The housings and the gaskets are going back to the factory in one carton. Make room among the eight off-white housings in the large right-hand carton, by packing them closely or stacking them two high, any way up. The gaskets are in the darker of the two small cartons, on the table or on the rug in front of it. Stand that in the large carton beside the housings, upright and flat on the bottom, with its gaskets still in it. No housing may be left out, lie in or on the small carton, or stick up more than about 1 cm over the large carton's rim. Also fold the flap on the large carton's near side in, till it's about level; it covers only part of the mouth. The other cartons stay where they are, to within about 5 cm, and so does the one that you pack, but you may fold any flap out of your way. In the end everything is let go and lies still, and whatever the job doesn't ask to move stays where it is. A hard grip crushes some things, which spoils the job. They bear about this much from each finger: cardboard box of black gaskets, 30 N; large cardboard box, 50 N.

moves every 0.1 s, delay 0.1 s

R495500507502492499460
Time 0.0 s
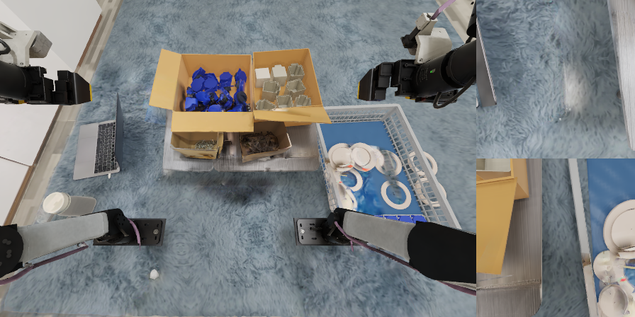C568 R584579324500589545600502496094 L407578324502588547600498498094

R490500515505484499460
R483503525507473499460
R476506532508464499470
R471510537509457499480
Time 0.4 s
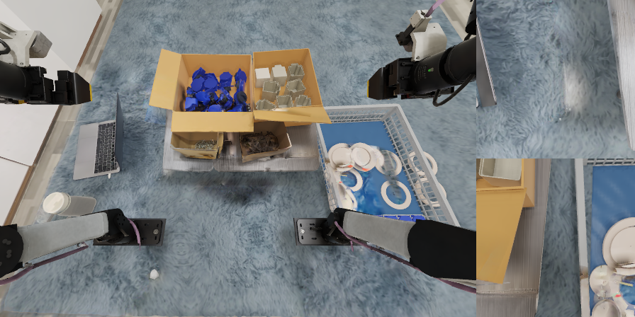C568 R582580329494587548599499514032 L407578324502588547600498498094

R469511539510454499494
R467511539510452499500
R466511538511452500500
R466508538511452500500
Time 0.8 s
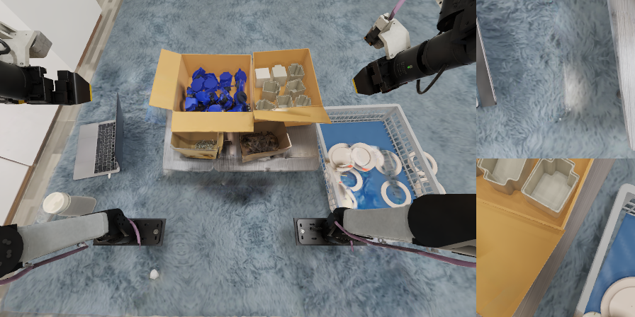C568 R575587340475586544584497554027 L407578324502588547600498498094

R465504538512452501500
R464504538512452502500
R463507534510453503500
R464509529507456503500
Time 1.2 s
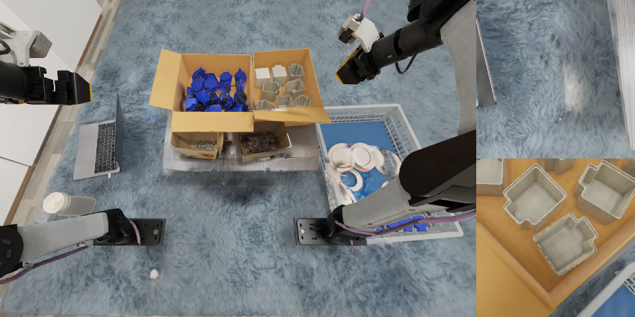C568 R567590355458583537553489584027 L407578324502588547600498498094

R466507526505459504500
R471502519504468504500
R476499511502476504500
R482496501501484504500
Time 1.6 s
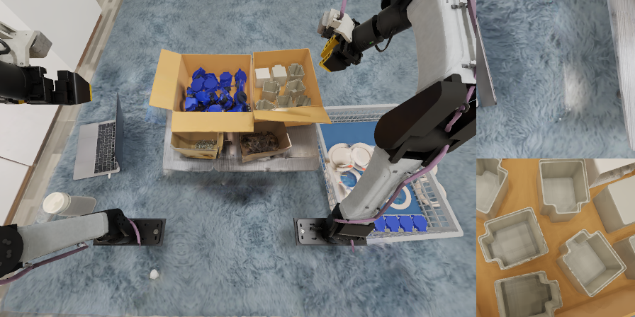C568 R560593368449581529522480595027 L407578324502588547600498498094

R486493499501489504500
R488496494499493504500
R490499493497496505500
R490502492495497505500
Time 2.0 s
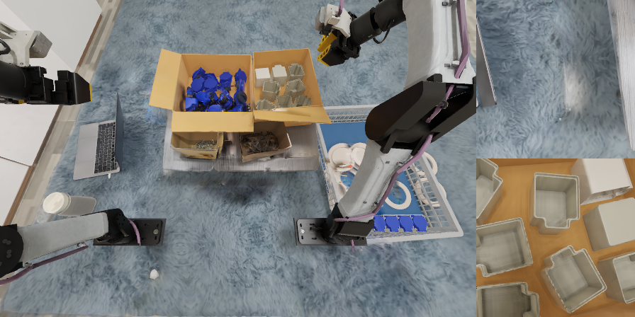C568 R559591369447580529516476596027 L407578324502588547600498498094

R490502493495497505500
R491502493496497505500
R491501494496497505500
R492501494496498504500
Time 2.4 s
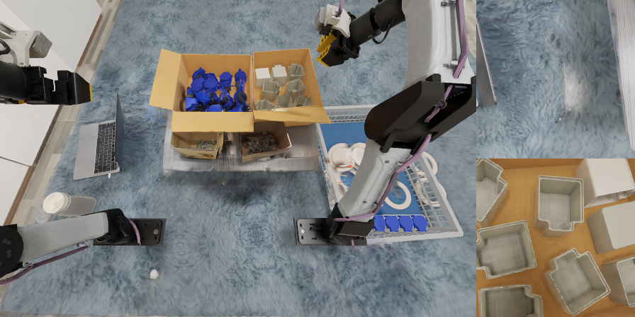C568 R558591368445579527515478596027 L407578324502588547600498498094

R494502496497499503500
R497501498
hold
hold
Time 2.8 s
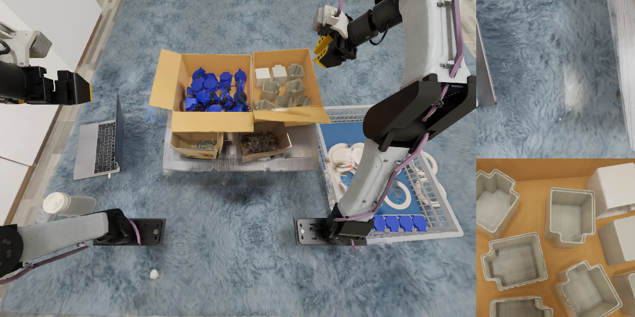C568 R556591368443578524514480597027 L407578324502588547600498498094

hold
hold
R497507506500502499500
R492513513501503499500
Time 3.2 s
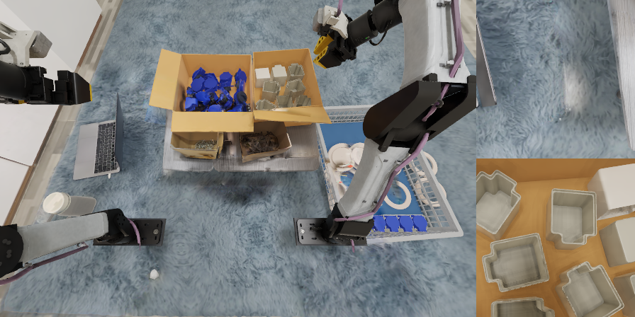C568 R556592367443579523514482597027 L407578324502588547600498498094

R481528519499504499500
R472536524499505499500
R465546525497505498500
R463552527496506498500
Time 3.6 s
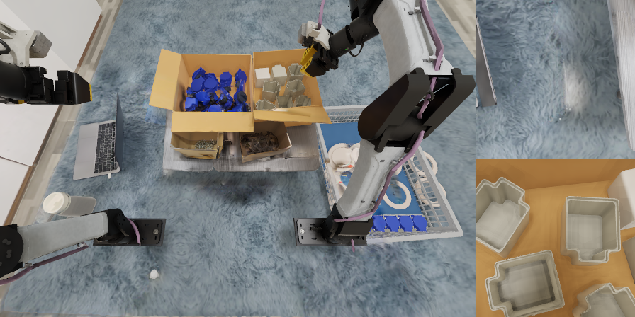C568 R547605370441579517514490598027 L407578324502588547600498498094

R466555526494506497500
R470559524492506497500
R476552522494505497500
R480542519496505497500
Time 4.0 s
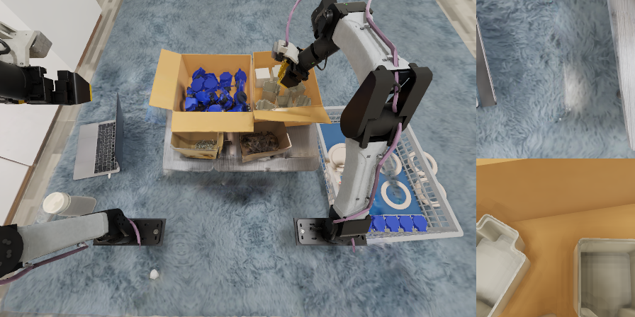C568 R534622374442581509515500599027 L407578324502588547600498498094

R487529518500504497500
R490522517502503497500
R494521515504503497500
R496522513504503497500
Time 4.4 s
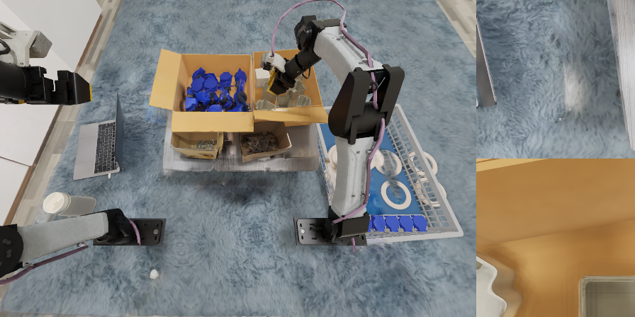C568 R529630377442581508516502599027 L407578324502588547600498498094

R498524508502502497500
R498521506501502497500
R500515506501502497500
R501512506501502497500
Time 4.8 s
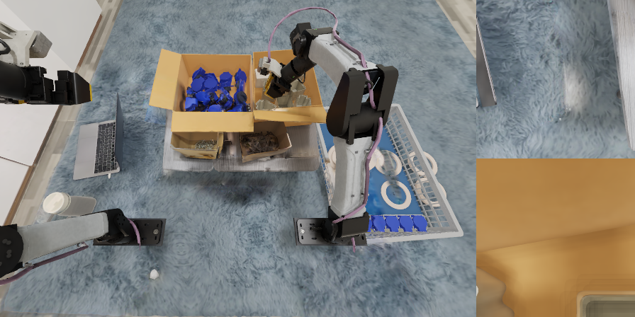C568 R527635377442581508516502599027 L407578324502588547600498498094

R502510506501502497500
R503509506501502497500
R503509505500502497500
R503509504500502497500
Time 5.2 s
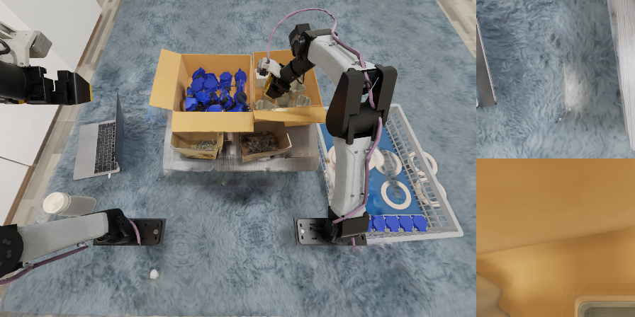C568 R527636377442581509517501599027 L407578324502588547600498498094

R503508504500502497500
R502504503
R501501502
hold
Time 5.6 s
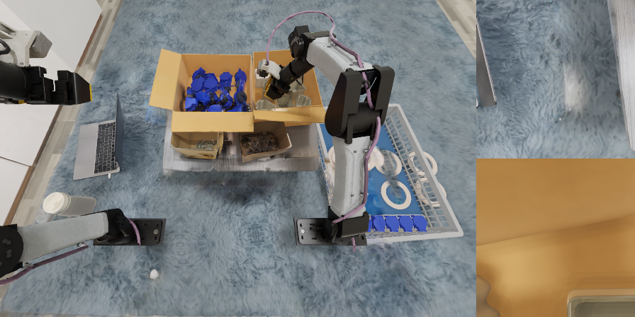C568 R528638378445583510518501598027 L407578324502588547600498498094

hold
hold
R500499500500500500479
R500499500500500500479
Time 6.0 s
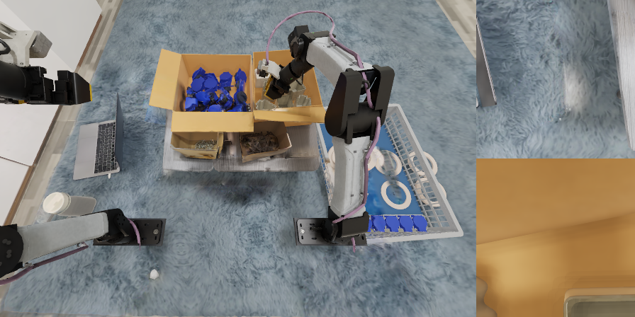C568 R528638378445583510518501598015 L407578324502588547600498498094

R500499500500500500491
hold
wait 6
R499489496498500500500
R499478493497501500500
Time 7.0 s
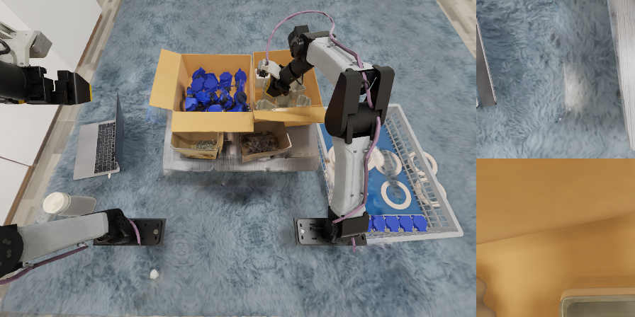C568 R528638378445583510519501598004 L407578324502588547600498498094

R498461497499505500500
R497449503502509501500
R498441510505518502500
R500434515508526502500
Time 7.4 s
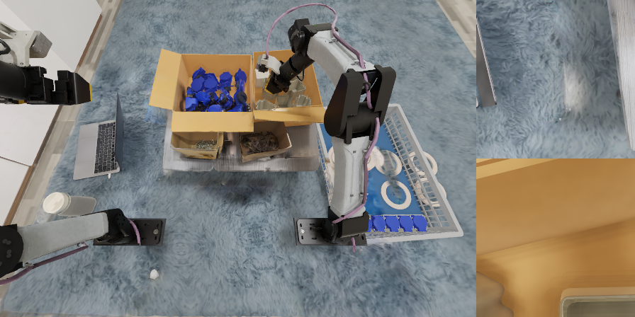C568 R527631378446584510526505597004 L407578324502588547600498498094

R502440520509533502500
R502451527510537503500
R503470532508542503500
R505484535506546503500
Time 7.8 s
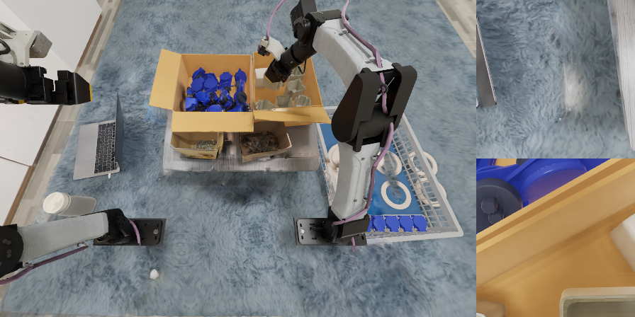C568 R527620382453583529555502584004 L407578324502588547600498498094

R506491534505549502500
R508488533506550501500
R505485539507547501500
R503487544508544500500
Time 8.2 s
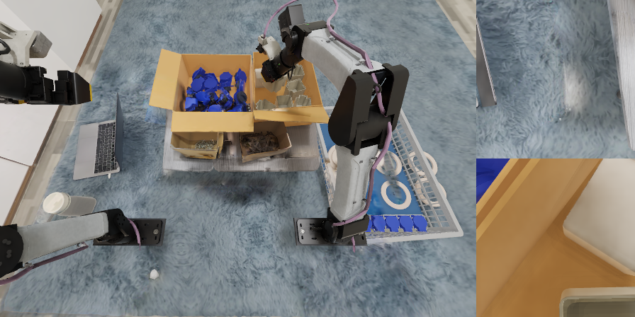C568 R527625387471586543585502552004 L407578324502588547600498498094

R500489547508536500500
R500495541506530500500
R500493535507521500500
R500492532509516501500
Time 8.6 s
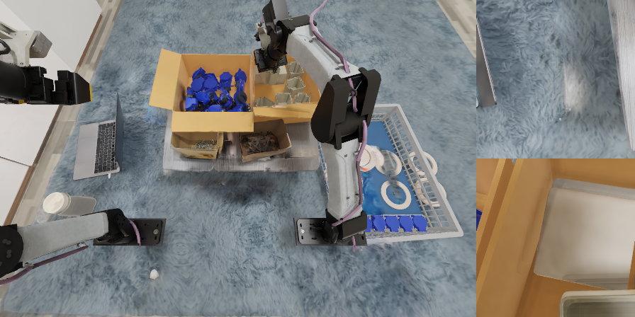C568 R524624398486584552597501526004 L407578324502588547600498498094

R501495526509510501500
R501498521508506501500
R501498518508503501500
R501497518507502501500
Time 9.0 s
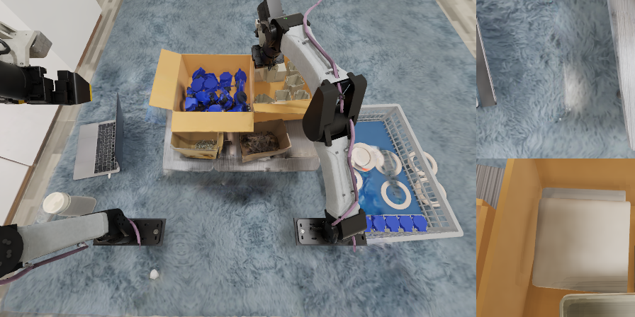C568 R523624401489584554598501519004 L407578324502588547600498498094

R501498517507502500500
R501497517507502500500
R501497516507502500500
R501497516507502500500
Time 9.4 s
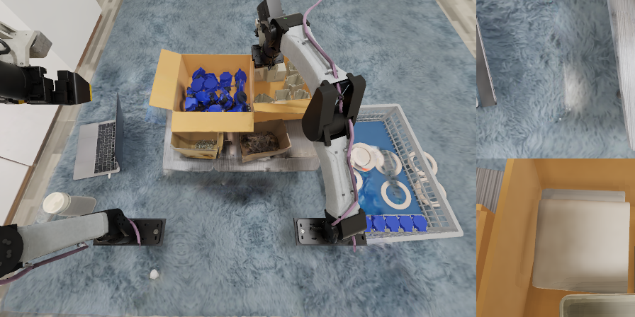C568 R523624401489583554598501519004 L407578324502588547600498498094

R501497515507501500500
R501497513506501500500
R500498510505501501500
R499498505503500501500
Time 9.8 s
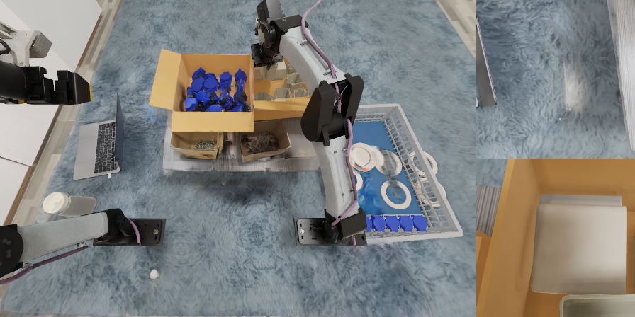C568 R523624404490581558598500518004 L407578324502588547600498498094

R499498502
hold
R500499498
R500499498
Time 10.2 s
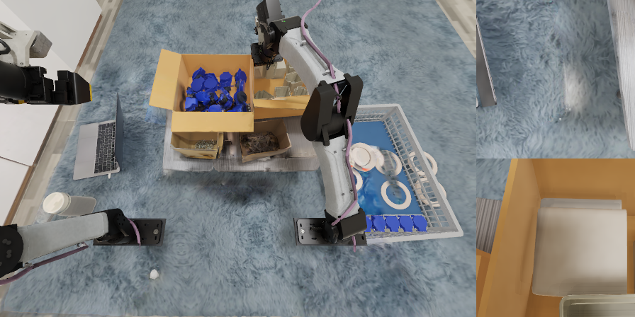C568 R523624406490580560598500517004 L407578324502588547600498498094

R500498498
R500499496
R500499496
R501488495501499500500
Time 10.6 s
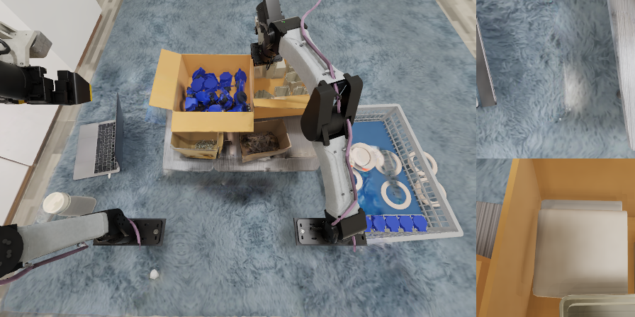C568 R523624406489579560598500517004 L407578324502588547600498498094

R501476493503499501500
R503469495506498501500
R504461497508497502500
R505459500509497502500
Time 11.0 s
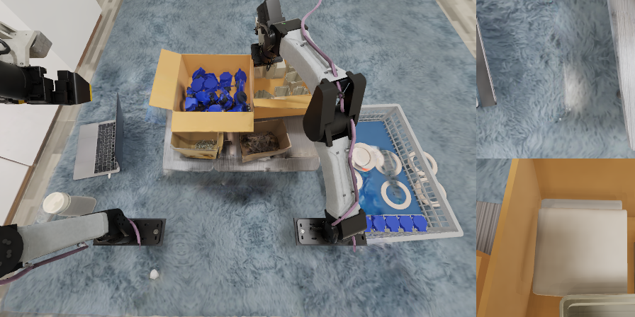C568 R523624405489578561598500518004 L407578324502588547600498498094

R506456504511497502500
R506460510512498502500
R505467514511498502500
R504472518510498502500
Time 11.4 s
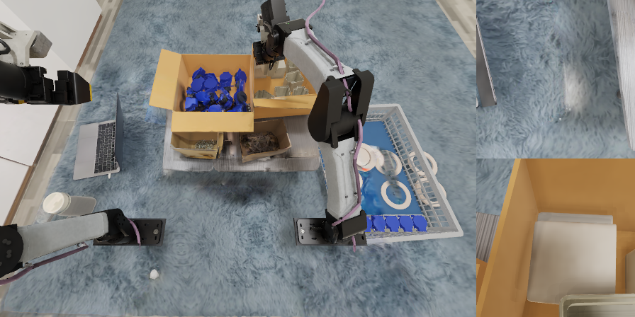C568 R525620407487574566598500520004 L407578324502588547600498498094

R503477520509498502500
R502482522509498502500
R501492522507498501500
R501503517504498501500
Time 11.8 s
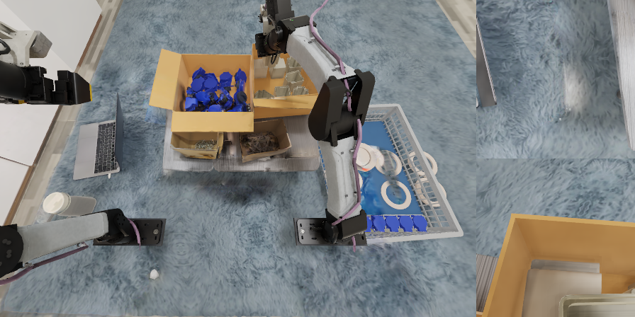C568 R525616413485568572598500521004 L407578324502588547600498498094

R501507513
R501507508501499500500
R500505506500499500500
R500505505
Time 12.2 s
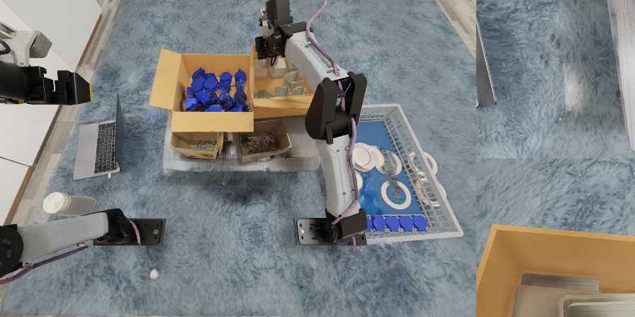C568 R526622416484568571598500521004 L407578324502588547600498498094

R500505504
R501500502
R501501501
R501501500
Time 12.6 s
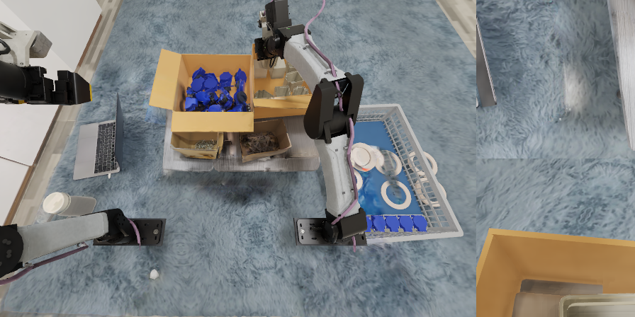C568 R525623417484567572598500522004 L407578324502588547600498498094

R502501500
R502501500
R502501500
hold
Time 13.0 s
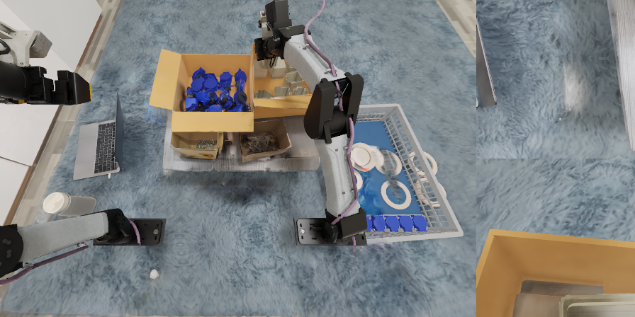C568 R525623417483567572597501522004 L407578324502588547600498498094

hold
hold
hold
R500501498
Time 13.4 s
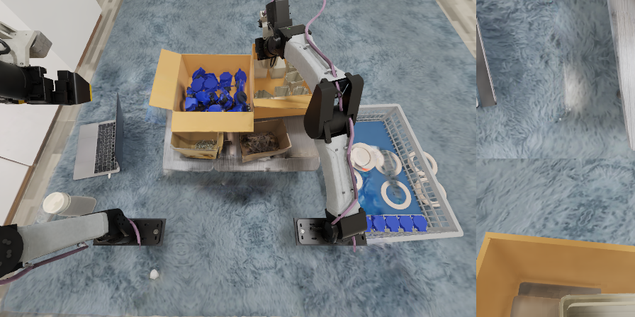C568 R526623418483567572597500522004 L407578324502588547600498498094

R500501498
R500501498
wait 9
R500501499498500499513
R500501498498500499513
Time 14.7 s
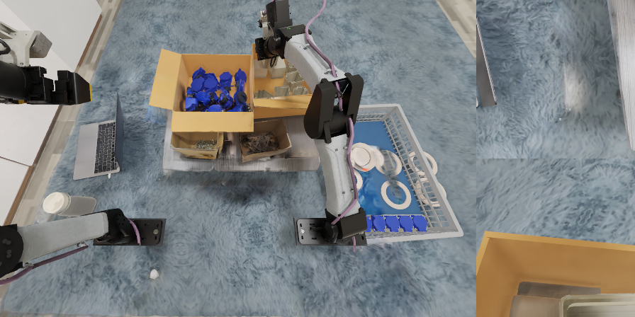C568 R526623417483568571597500522008 L407578324502588547600498498094

R499499501500500500508
R498498503
R498497503
R499498503
R499498503
R499498503
R499486502504500501500
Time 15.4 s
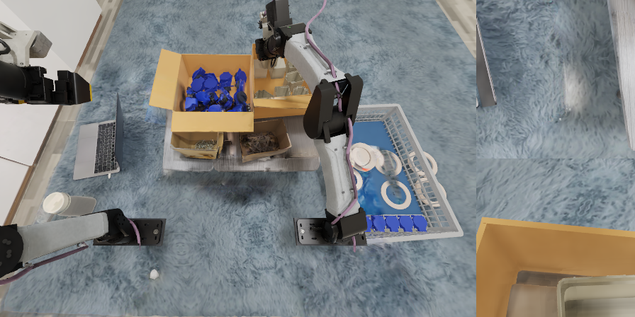C568 R526623417484569570597500522015 L407578324502588547600498498094

R500475501505500501500
R500466499506500502500
R500455498508499502500
R499445494509496501500
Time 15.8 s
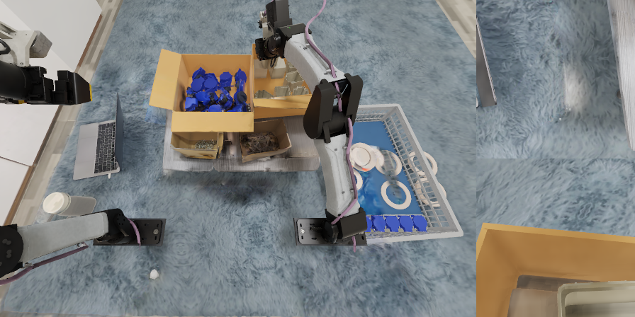C568 R526623417484569571597500522015 L407578324502588547600498498094

R499436491509493501500
R500440482507485498500
R501451473502479496500
R507466464497473492500
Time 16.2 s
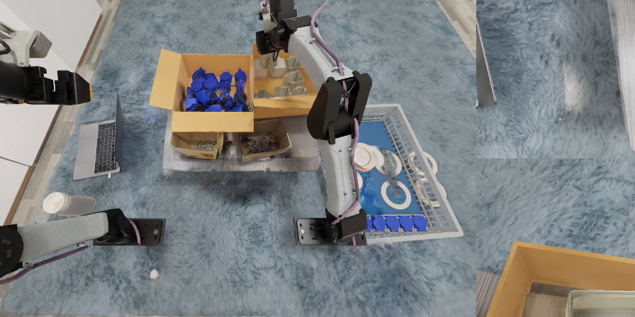C568 R525612414477566572595497532015 L407578324502588547600498498094

R510476459494470491500
R512484456493468489500
R511487453493467488500
R510487452495465488500
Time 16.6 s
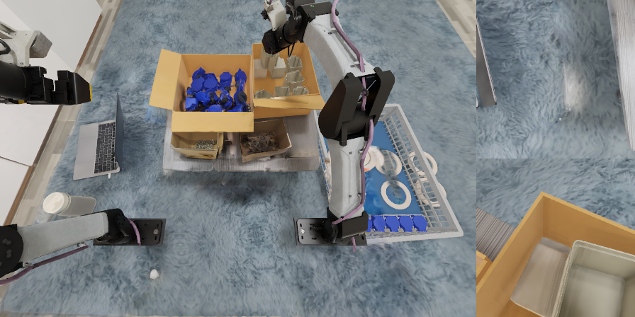C568 R530610405467573560582491557015 L407578324502588547600498498094

R510486451497463488500
R511487451498463488500
R513489450498463488500
R513491449497463488500
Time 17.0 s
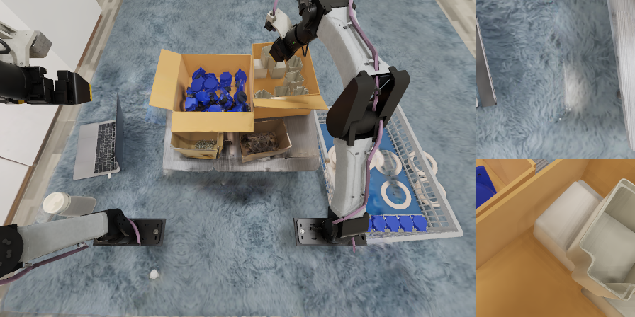C568 R534611395460580545557484580015 L407578324502588547600498498094

R513493448497463488500
R513490450497464489500
R513486453498465490500
R511488460498469492500
